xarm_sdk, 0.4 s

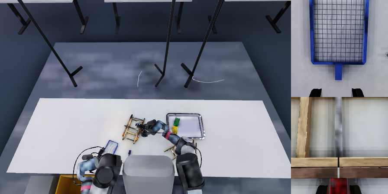R 368 58 20, 15 49 -86, 95 -31 -1, 22. L 90 382 78, 25 -8 -97, -34 -94 0, 30. Camera -103 4 1400, 53 2 -85, 2 -100 -1
right.set_servo_cartesian([368.4, 57.8, 20.4, -179.6, -30.6, 71.8])
right.set_gripper_position(407)
left.set_servo_cartesian([89.6, 382.0, 77.9, -179.7, -15.1, -20.0])
left.set_gripper_position(558)

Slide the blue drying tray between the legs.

right.set_servo_cartesian([368.4, 57.7, 20.3, -179.6, -30.5, 71.8])
right.set_gripper_position(0)
left.set_servo_cartesian([90.4, 380.1, 58.3, -179.7, -15.1, -20.4])
left.set_gripper_position(548)
